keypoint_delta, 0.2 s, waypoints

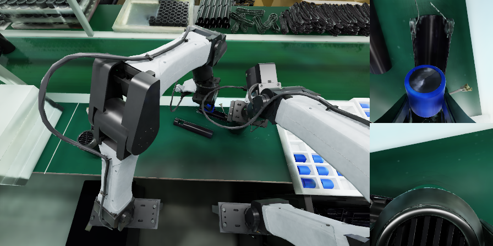R 202 468 270, 9 91 39, 98 0 -22, 73. L 88 457 310, 27 96 -10, 37 -1 93, 29. Camera 549, -1 89 46, 100 1 0

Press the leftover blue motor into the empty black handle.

R499520492538507473457507490 L505512501492500475512500529
